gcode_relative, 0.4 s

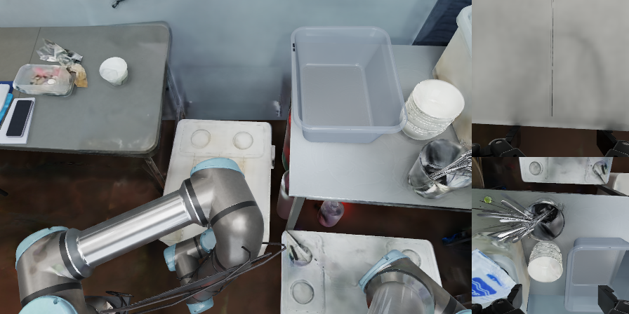R 371 -463 1218, 48 -2 -87, 2 100 -1, 88. L 311 174 367, 15 13 -98, -4 -99 -14, 87. Camera 6 -1 1728, 46 6 -89, 3 -100 -5

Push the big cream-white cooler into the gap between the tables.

T2 G91 G1 X3.9 Y-0.3 Z0.4 A0.0 B0.0 C0.0 S87.6
